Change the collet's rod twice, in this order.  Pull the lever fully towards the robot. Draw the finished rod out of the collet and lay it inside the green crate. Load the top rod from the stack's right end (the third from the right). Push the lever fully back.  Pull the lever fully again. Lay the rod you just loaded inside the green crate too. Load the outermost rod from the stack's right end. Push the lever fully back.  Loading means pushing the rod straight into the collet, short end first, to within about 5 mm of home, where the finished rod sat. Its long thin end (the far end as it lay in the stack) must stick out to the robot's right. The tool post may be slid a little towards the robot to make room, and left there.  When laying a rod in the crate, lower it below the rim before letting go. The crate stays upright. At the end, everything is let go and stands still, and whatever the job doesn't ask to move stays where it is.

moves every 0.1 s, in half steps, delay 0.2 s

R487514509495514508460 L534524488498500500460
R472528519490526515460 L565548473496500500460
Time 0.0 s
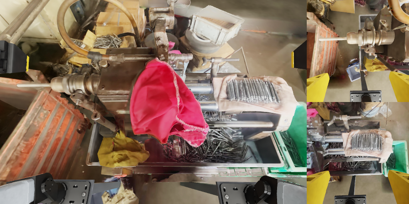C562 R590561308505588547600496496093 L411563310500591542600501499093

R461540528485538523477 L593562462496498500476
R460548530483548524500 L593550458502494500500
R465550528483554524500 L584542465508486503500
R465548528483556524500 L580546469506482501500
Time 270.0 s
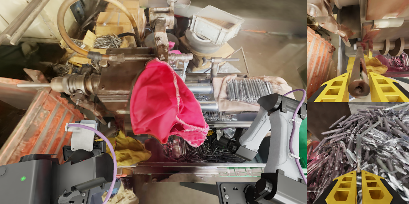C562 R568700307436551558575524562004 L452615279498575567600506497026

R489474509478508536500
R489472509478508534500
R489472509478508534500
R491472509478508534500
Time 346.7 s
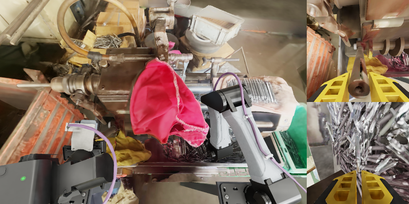C562 R556691318492573568520568429004 L452615279498575566600506496026

R470496485502456484500
R469496470497458488500
R470498462494464495500
R470498462492468503500
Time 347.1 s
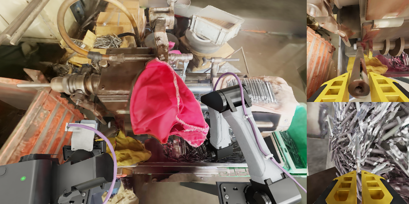C562 R556692317492574566540563434004 L452615279498575566600506496026

R467496468493472509500
R465496470493474511500
R465494470493476511500
R465496468492478513500
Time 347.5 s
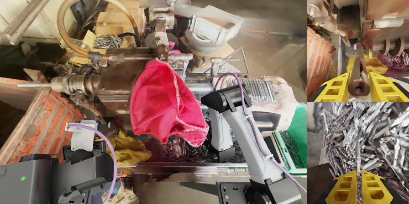C562 R557693313492577563545559434004 L452615279498575566600506496026

R467496468492480513500
R467496470492480513500
R467496472492480513500
R466496476492480513500
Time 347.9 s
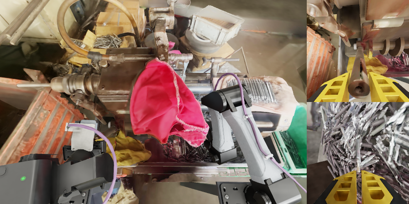C562 R557692310491578561547558433004 L452615279498575566600506496026

R467496486497482512500
R466496494499484512500
R466496498501484510500
R468496498501484510500
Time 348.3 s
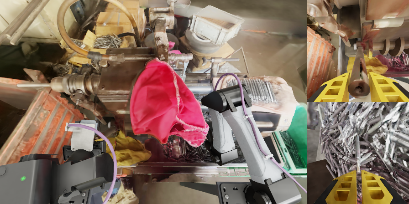C562 R557693309490580560547557432004 L452615279498575566600506496026

R468496500501484512500
R468496500501484512500
R466496500501484512500
R466496500501484512500
R466496498501484512500
R468496500501484512500
R466496500501484512500
R466496500501484512500
R466496500501484512500
R468496500501484512500
R466494500501484512500
R470494501501484510500
R470494501501484510500
R470496501501484510500
R470496501501484510500
R470494501501486512500
R470494501501486512500
R470494501501486512500
R468494500501484512500
R466494514505486511500
R465494526509486511500
R459492540513478506500
R455488545518468500500
R445486538520454498500
R435484539520444498500
R422482534519442506500
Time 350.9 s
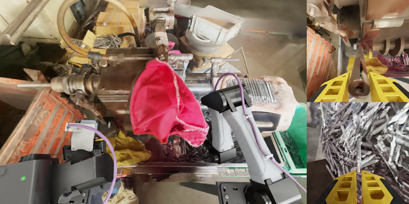C562 R556693310490579561553556436004 L452615279498575566600506496026

R410480530518440516500
R403476525517444528500
R397472521514446536500
R401470519514452538500
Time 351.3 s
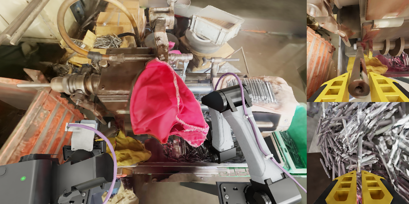C562 R555694310487580559565552444004 L452615279498575566600506496026

R410472510508462537500
R422474499504470537500
R426474494502476536500
R428476492500478536500
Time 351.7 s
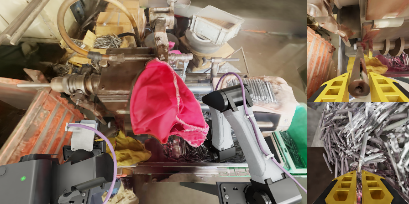C562 R552694311480579558565555448004 L452615279498575566600506496026

R433478490498482538500
R435480485494486540500
R436480481494484538500
R436482481494482534500
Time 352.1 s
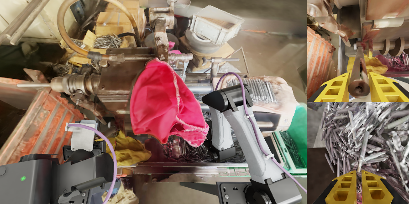C562 R552694311479578559561558445004 L452615279498575566600506496026

R436482479494478532500
R438484479497476530500
R438484479497474530500
R438484479497474528500
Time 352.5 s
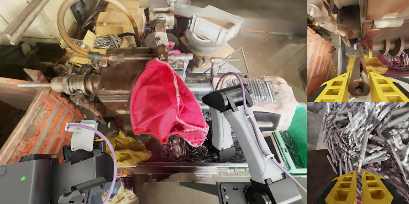C562 R551693311479578559558559444004 L452615279498575566600506496026

R438484479497474528500
R438484479497474528500
R438484479497474528500
R438484479497474528500
R438484479497474528500
R440484479497474528500
R448488482498478522500
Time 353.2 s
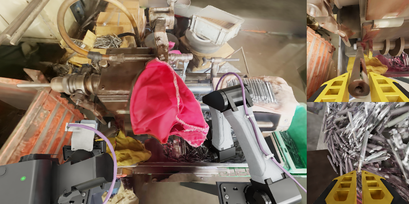C562 R551693311477577559557560444004 L452615279498575566600506496026

R479494494499490512500
hold
R506498503
R510500503
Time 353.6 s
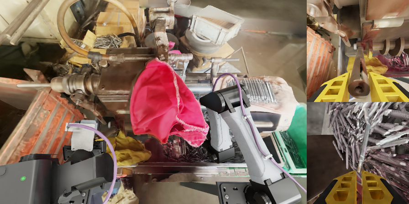C562 R542691308461575554557566450004 L452615279498575566600506496026

R512500503
R511500505
R513500506
R513502506500506498500
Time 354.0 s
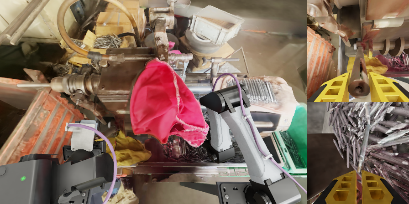C562 R542691308460574554556566450004 L452615279498575566600506496026

R513502506500506498500
R513502506500506498500
R513502506500506498500
R502498500500500502500
R490496497500492504500
R489496495500490504500
R490496501499496508500
R491498507499500508500
R492498513497508512500
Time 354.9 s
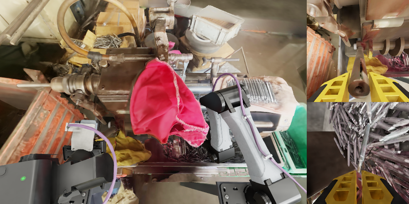C562 R540691307457574552556567451004 L452615279498575566600506496026

R494498519494516515500
R497498526494520517500
R499498530494524515500
R501498528494522513500
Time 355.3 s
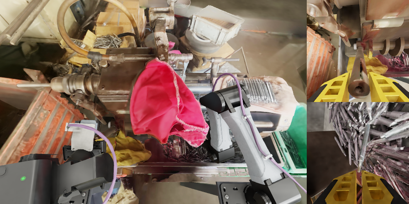C562 R540690308456573552550568446004 L452615279498575566600506496026

R501498528496520514500
R503500527497518510500
R506502523497514506500
R506504517498510502500
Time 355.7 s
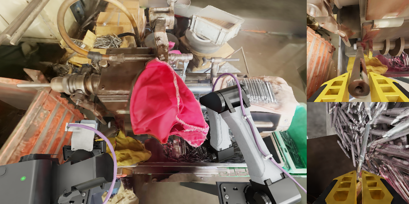C562 R539690309455572553542570442004 L452615279498575566600506496026

R506504515500508500500
R506504515500508500500
R506504515500506498500
R508506515500506498500
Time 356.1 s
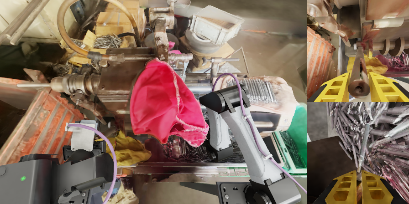C562 R539689310455571554538570440004 L452615279498575566600506496026

R508506515500506498500
R506506515500506498500
R507506513
R507506513500506498500
R508506515500506498500
R508506515500506498500
R508506515500506498500
R507506513
R509504513502506496500
R511504509501508494500
R513504511501508494500
R514504516503508492500
R518504516503510492500
R520506516503512490500
R522506519503512490500
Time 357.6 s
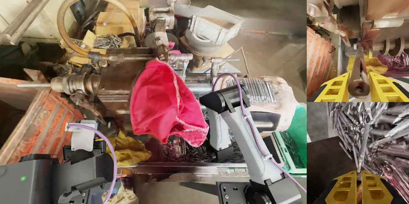C562 R539689310455571554537570439004 L452615279498575566600506496026

R520506516503512490500
R520506516503510490500
R520506516503510490500
R522506517503512488500
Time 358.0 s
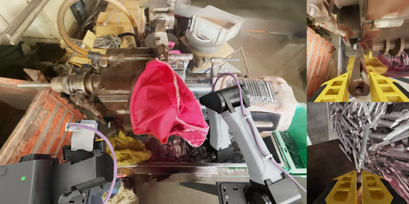C562 R540690311457571556537570439004 L452615279498575566600506496026

R522506517503512488500
R520504516503510490500
R519504514503510492500
R517504514503508492500
R517504514503508492500
R517504514503508490500
R515504514503508490500
R517504514503508490500
R519504514503510490500
R519504514503510492500
R519504514503510492500
R519504514503510490500
R517504514503508490500
R519504514503508490500
R519504514503510490500
R519504514503510490500
R520504516505508489500
R522504519506508487500
R524504519508508485500
R526504519508506481500
R528504519510506479500
R530506521510506479500
R532504522510508479500
R532504524511508477500
R530504523510508479500
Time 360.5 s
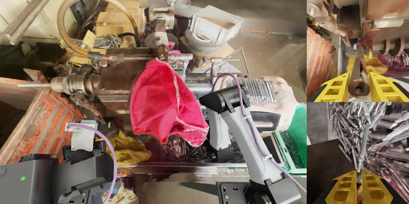C562 R540690311458572555539570440004 L452615279498575566600506496026

R530504523510510479500
R526502521508510485500
R520502520507508489500
R520502520507508489500
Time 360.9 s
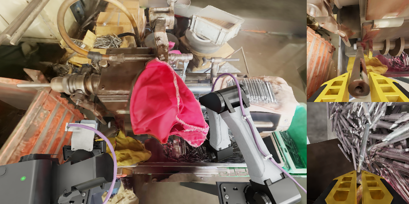C562 R540690311458572555540569440004 L452615279498575566600506496026

R522500521507508489500
R522502521507508489500
R520502520507508489500
R522502521507508489500
R522502521507508489500
R520502520507508489500
R522500521507508489500
R522502521507508489500
R522502521507508489500
R520502520507508489500
R520500520507508489500
R522502521507508489500
R516500518507504491500
R512500515507500491500
R511500513509498489500
R509498513510494487500
R509498513511492487500
R509498513511492487500
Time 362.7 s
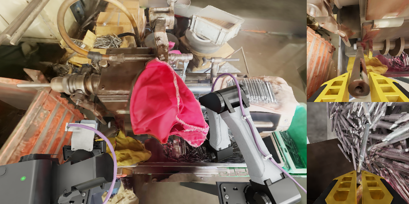C562 R540690311458572555541569441004 L452615279498575566600506496026

R510498515512494485500
R512498517514494485500
R512496517514494485500
R512496519514496485500
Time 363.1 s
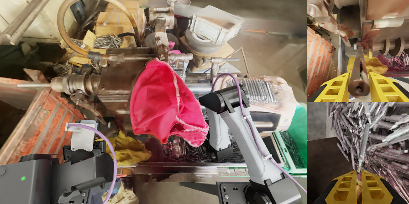C562 R540690310458573555545569443004 L452615279498575566600506496026

R512496519513498487500
R514496520513500487500
R512494521511500489500
R512494521511500489500
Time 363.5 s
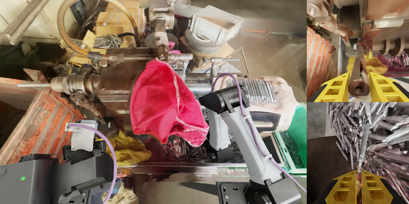C562 R540691310458573554548568445004 L452615279498575566600506496026

R512494521511500489500
R512494521511502491500
R512494521511502491500
R512494521511502491500
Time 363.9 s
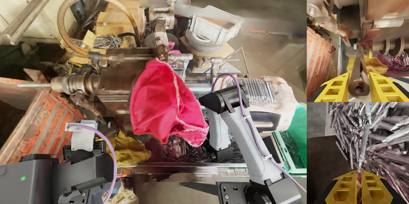C562 R540691310458573554549568446004 L452615279498575566600506496026

R512494521511502491500
R512494521511502491500
R512494521511502491500
R512494521511502491500
R512494521511504493500
R512494519509504495500
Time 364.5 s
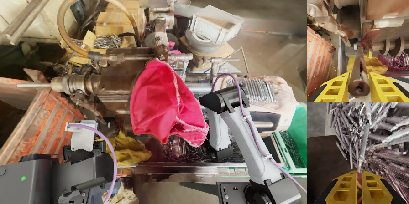C562 R540691310458573554550568446004 L452615279498575566600506496026

R512494519509506495500
R512494517509506495500
R512494517509506495500
R512494517509506495500
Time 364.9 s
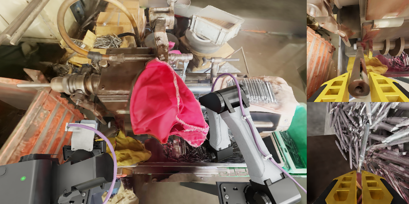C562 R540691310458573554551568448004 L452615279498575566600506496026

R512494519509506495500
R512492519509506495500
R512494519509506495500
R512494519509506495500
R512494519509504493500
R514494518511502491500
R514494518511502489500
R514492520513502489500
R516492522513502489500
R515492524515502488500
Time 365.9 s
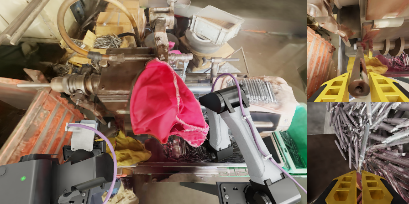C562 R540691309459574553554567449004 L452615279498575566600506496026

R515492526515502488500
R517490526515502488500
R517490526515502488500
R517490526515504488500
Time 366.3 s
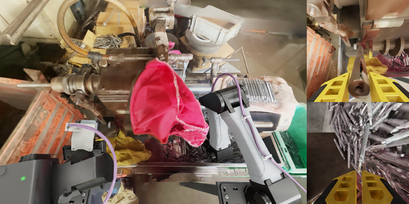C562 R540692309459574553557566452004 L452615279498575566600506496026

R517490528515506490500
R517488528515508492500
R517488528515508492500
R517488528513508491500
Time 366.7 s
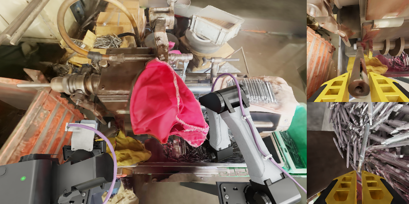C562 R540692309459574553559566453004 L452615279498575566600506496026

R517488528515508494500
R517488528513510493500
R517488530513510493500
R517488530513510493500
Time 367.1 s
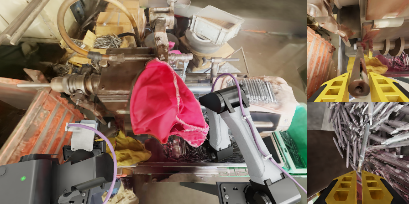C562 R540692309459574553560566454004 L452615279498575566600506496026

R517488530513510493500
R517488528513510493500
R517488528513510493500
R517488528513510493500
R517488528513510493500
R517488526513510493500
R517488526513510493500
R517488526513508491500
R519488528515508490500
R519488528517506488500
R521488530518506486500
R521488530518504486500
R521488530518504484500
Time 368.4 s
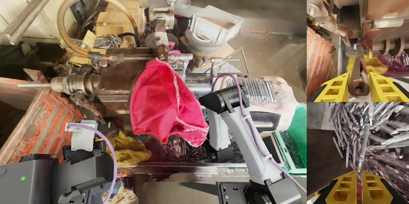C562 R540692308459575553562565456004 L452615279498575566600506496026

R523488531520506484500
R523488533518506486500
R525488533520508486500
R525488533518508484500
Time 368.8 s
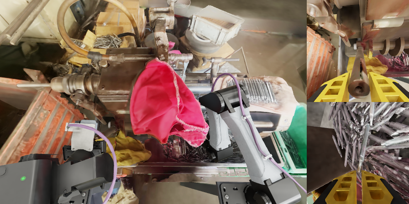C562 R541692308459575552565564459004 L452615279498575566600506496026

R525486533518510486500
R525486533517512488500
R524486535517512490500
R524486535517514490500
